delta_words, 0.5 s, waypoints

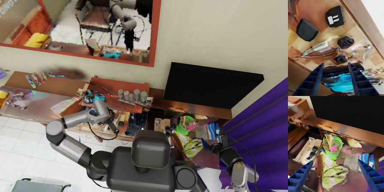R 450 1025 286, -22 59 78, 97 1 26, 102. L -250 1149 449, -5 99 15, -77 6 -64, 54. Camera 1368, 2 86 50, 100 -2 0

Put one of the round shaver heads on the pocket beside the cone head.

L left 14 down 9 away 2 tipaway 0 open 1
